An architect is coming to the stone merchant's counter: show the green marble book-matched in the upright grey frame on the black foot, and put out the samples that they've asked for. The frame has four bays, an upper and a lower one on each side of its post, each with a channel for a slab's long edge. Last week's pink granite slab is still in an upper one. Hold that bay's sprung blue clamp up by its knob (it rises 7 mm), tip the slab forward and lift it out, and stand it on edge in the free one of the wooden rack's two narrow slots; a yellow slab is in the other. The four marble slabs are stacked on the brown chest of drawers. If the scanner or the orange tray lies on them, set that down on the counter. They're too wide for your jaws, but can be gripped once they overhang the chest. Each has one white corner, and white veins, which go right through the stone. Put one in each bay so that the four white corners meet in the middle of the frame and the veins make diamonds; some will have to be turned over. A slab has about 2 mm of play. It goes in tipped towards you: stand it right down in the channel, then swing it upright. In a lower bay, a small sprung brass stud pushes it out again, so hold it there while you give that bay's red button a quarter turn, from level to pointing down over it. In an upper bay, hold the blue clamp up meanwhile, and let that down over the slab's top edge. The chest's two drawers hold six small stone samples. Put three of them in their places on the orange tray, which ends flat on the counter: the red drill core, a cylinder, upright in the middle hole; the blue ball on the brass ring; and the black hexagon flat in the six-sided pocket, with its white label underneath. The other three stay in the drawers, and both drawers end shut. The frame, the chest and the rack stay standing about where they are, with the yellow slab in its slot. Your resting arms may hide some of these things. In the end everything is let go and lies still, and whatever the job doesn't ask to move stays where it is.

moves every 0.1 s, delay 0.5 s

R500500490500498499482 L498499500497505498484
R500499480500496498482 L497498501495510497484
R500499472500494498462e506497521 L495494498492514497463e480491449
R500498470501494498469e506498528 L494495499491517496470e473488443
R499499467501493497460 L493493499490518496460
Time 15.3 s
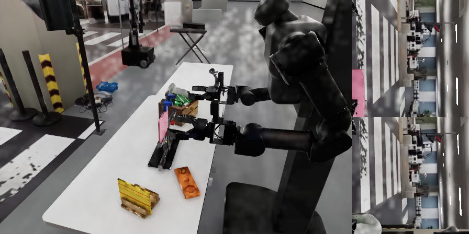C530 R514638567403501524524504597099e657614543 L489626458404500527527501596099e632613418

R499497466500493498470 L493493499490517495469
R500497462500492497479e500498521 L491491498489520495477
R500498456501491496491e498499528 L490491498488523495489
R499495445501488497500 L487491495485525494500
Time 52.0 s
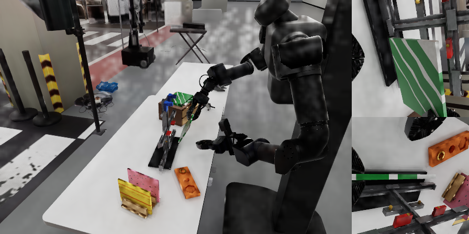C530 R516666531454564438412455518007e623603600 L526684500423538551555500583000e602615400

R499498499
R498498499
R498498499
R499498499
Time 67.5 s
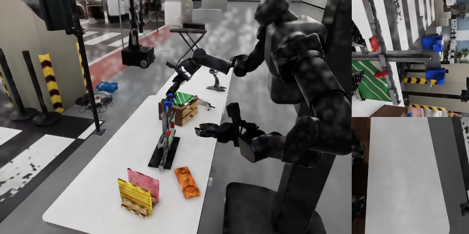C530 R487663609454585526550500587050e593608586 L523642474425526561564500577031e591581368

R519504493499515500500
R518503492499514500500
R518502493499513500500
R512496494499509500500e508504494
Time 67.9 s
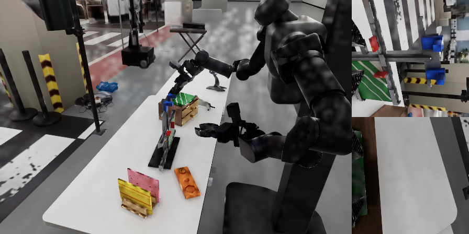C530 R493663609459585534563499578050e597612580 L523642474425526561564500577031e591581368

R507490496500505500500e505500503
R506480496502500500500
R508475491503498500500
R522478481509493500500
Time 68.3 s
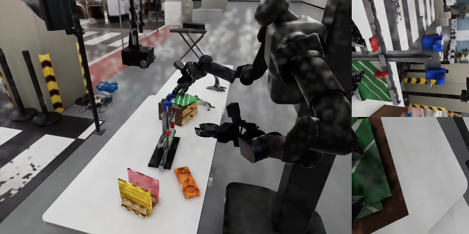C530 R501663607467585542578499562050e601617573 L523642474425526561564500577031e591581368

R535484470513489500500e543510492
R544491462515486499500e552510485
R545491462516486499500
R542492463514488498500
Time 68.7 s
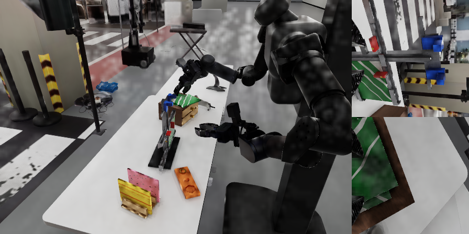C530 R504659605471585544582499557050e603617572 L523642474425526561564500577031e591581368

R539493465512488498500
R532494471510490499500
R527496476509492499500
R519498481506494499500e523497489
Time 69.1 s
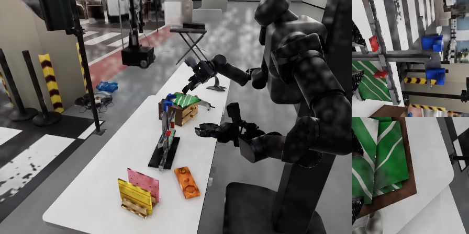C530 R518651595463575556573486567050e618621568 L523642474425526561564500577031e591581368

R514499485504495499500e518499484
R508500491
R504500496
R501500498
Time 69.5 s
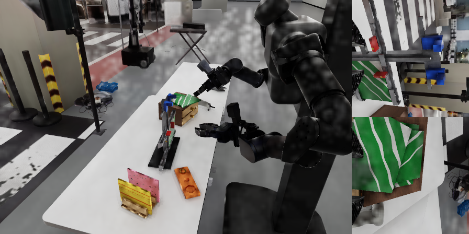C530 R532647584456565562563472573050e635620566 L523642474425526561564500577031e591581368

hold
hold
R504503501506499499500
R507506503513497498500
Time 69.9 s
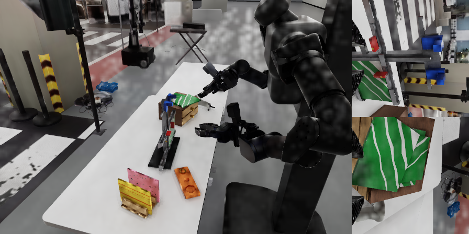C530 R537647580454562564559468574050e641619564 L523642474425526561564500577031e591581368

R511514503522494496500
R513517505529492495500e513492512
R513520503530487495500e514490515
R513521502530484495500
R510519504530481495500
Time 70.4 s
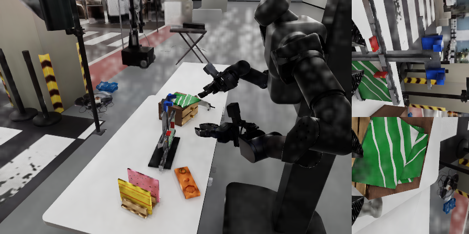C530 R538646581453557567559463572050e642618565 L523642474425526561564500577031e591581368

R507518504528479495500
R504516506527477495500e504483528
R503516506526476494500e504482525
R505517506524476492500
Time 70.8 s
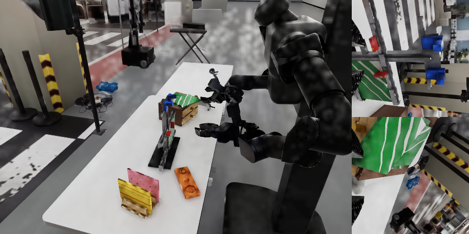C530 R542651584446528579548434557050e647614572 L523642474425526561564500577031e591581368

R502516506522474492500
R499512506519475492494
R499511506517477492494
R498508504514481494486
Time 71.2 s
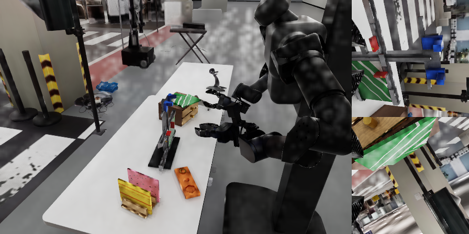C530 R543656587424502565529412537050e647607586 L523642474425526561564500577031e591581368

R499508504512485494489
R499506502508489496488
R500503502506492497492
R500502501503496499495
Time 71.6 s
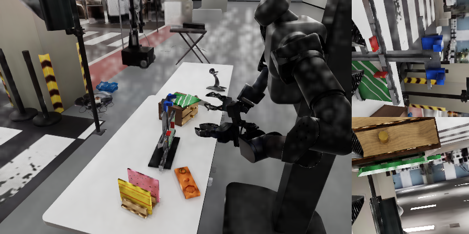C530 R544662589406496533510402516048e645598599 L523642474425526561564500577031e591581368

hold
hold
hold
hold
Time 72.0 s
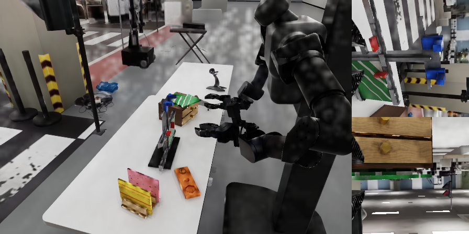C530 R543664590401499514501400502034e642592606 L523642474425526561564500577031e591581368

R488499501
R476499503
R467497504500500500493
R465496505500500500493
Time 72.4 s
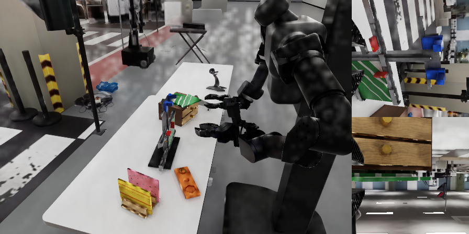C530 R543665590401500511500400500031e641591606 L523642474425526561564500577031e591581368

R471496505500500501493
R479497504
R490499502500501501476
R496498501500501501478
R499499502501500500486
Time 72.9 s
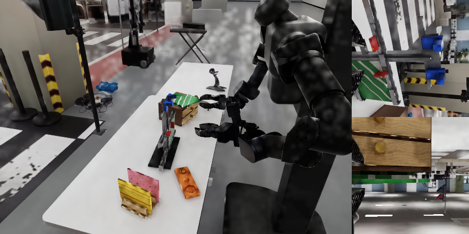C530 R534665591401501511499400500028e638593606 L523642474425526561564500577031e591581368

R500502502500500499494
R500502502500500499494
R501502501500500499494
R501502501
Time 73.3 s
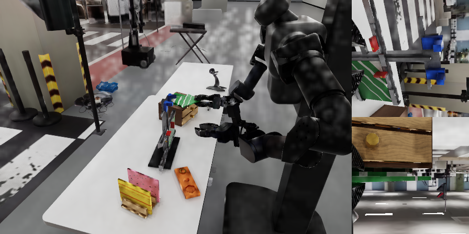C530 R527664591401500511501400500011e636595605 L523642474425526561564500577031e591581368

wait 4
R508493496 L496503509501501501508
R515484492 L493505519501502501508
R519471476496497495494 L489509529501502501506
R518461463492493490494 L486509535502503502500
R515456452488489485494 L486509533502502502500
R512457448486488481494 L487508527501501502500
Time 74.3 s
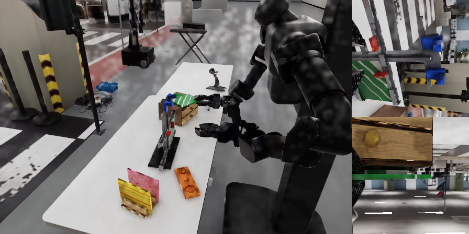C530 R528664592401500511500400500007e636593606 L523643475426526562564500577032e591582369

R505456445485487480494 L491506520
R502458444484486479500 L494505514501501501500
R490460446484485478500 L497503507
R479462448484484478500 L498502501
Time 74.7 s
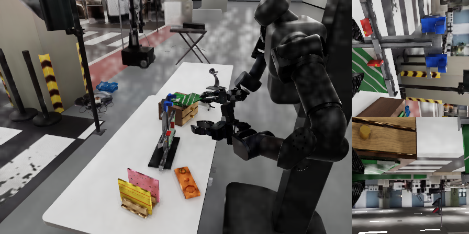C530 R536655582401516505485401507007e638580614 L519646487428523565567499574038e593593375

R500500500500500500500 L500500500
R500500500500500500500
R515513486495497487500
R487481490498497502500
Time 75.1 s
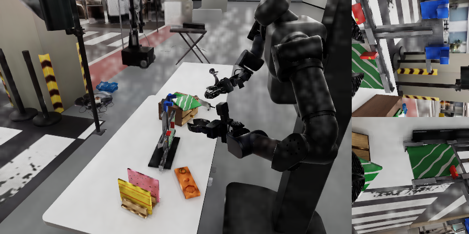C530 R541644561415549481448417522000e633556622 L516648495428521567568499573038e593600381

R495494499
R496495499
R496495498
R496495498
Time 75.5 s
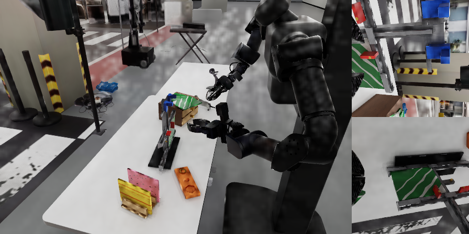C530 R543646556426561473433430525000e631550623 L516648495428521567568499573038e593601381

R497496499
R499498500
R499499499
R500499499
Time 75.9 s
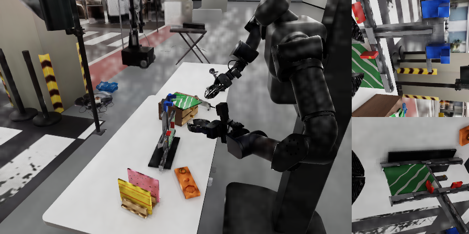C530 R540642554426561470433430524000e630549623 L516648495428521567568499573038e593601381

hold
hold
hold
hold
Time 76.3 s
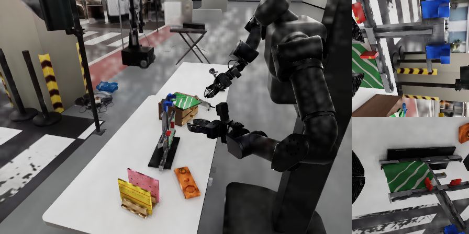C530 R539641553426559470434429524000e630549623 L516648495428521567568499573038e593601381

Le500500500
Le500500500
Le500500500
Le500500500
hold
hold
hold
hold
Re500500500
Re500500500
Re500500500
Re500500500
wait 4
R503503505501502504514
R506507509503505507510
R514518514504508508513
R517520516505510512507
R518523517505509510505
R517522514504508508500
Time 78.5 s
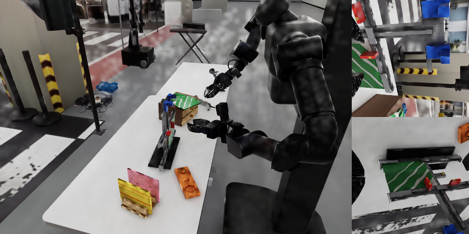C530 R539640553424558470435428524001e631550623 L516648495428521567568499573038e593601381

R510516511504506506500
R509514507503504504500
R505507505502502502517
R505507503501501500517
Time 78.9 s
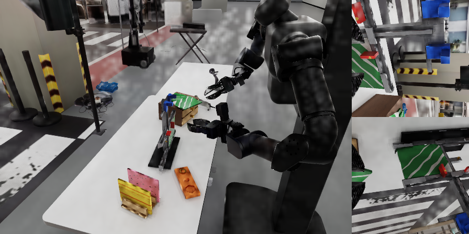C530 R542644560412545483452416525014e633557622 L516648495428521567568499573038e593601381

R504507505502502503513
R505511509504504506505
R507520519508506511500
R508526525510507515500
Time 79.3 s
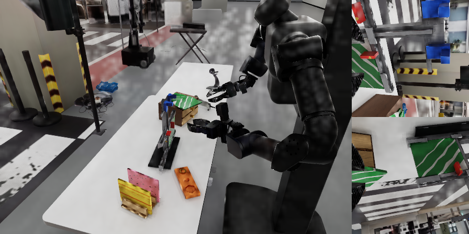C530 R545648564407537492462411524017e637566619 L516648495428521567568499573038e593601381

R508531527511505513500
R504528524511503512500
R499523522510502510500
R498520517508501508500
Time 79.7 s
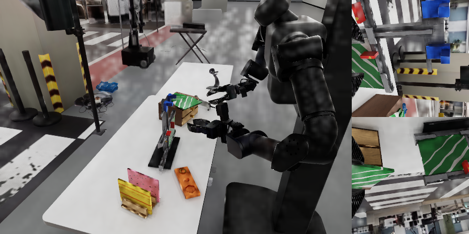C530 R545650568404529498471406521032e639571617 L516648495428521567568499573038e593601381

R498513512505500506500
R499510508503500503500
R499506503
R500503500
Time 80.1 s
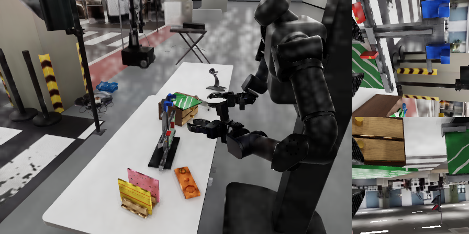C530 R546659578401508507492401507032e643585610 L516648495428521567568499573038e593601381

R501501498
R501501498
R501501498
R501501498
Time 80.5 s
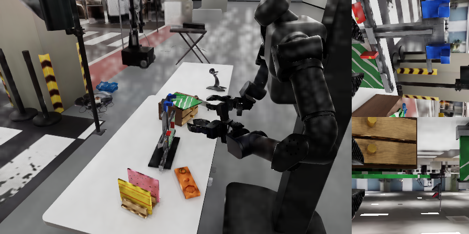C530 R545664583400500508500400500032e642591606 L516648495428521567568499573038e593601381

R501501499
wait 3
R491500501
R482500503
R473498505501500501495
R469497507501501501495
R469497508500501501494
R471497507
R478497506
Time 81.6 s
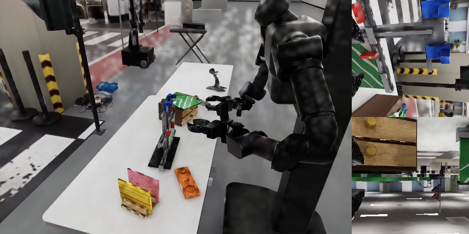C530 R544665583400501508499400501032e642592606 L516648495428521567568499573038e593601381

R483497505
R491498503500500501475
R496498502500500501475
R498498501500500500484
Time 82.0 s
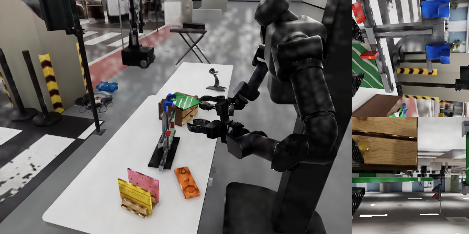C530 R533665585400501508499400500027e638594605 L516648495428521567568499573038e593601381

R499501501500501499494
R499501501500501500494
R500501501500501500494
hold
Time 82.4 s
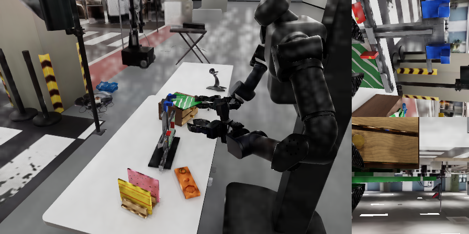C530 R528664586400500508500400500012e636596605 L516648495428521567568499573038e593601381

hold
hold
hold
R505491498 L499500500
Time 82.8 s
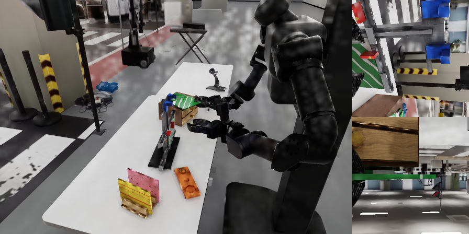C530 R527664586400499508501400500007e636595605 L516648495428521567568499573038e593601381

R510481495
R514467479496496494494
R515459467492492489494
R515455455488489484494
R514459451486488480494
R508457448485486479494
R503458447484485478494
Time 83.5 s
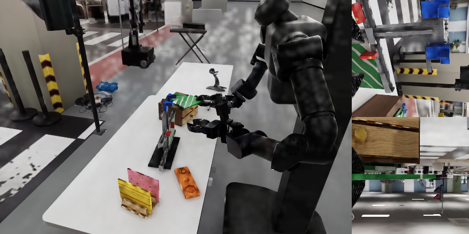C530 R530661585400504509496400501007e637590608 L516648495428521567568499573038e593601381

R489460449484485478494
R478464451484485478494
R463468458485486480494
R454473464486487481494
